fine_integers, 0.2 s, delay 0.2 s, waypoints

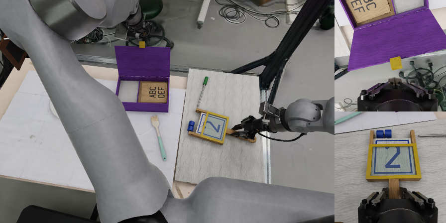R 393 -41 20, 8 51 -85, 99 -17 -1, 22. L 676 361 220, 46 -7 -89, 16 99 0, 0. Camera 6 173 872, 46 7 -88, 15 -99 0
39266,-4088,2021,-20877,-17519,-5795,2189,67574,36105,21972,2077,26554,-534,0

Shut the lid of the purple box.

39319,-4014,1981,-20876,-17538,-5754,0,64458,36649,21972,2260,27258,-395,0
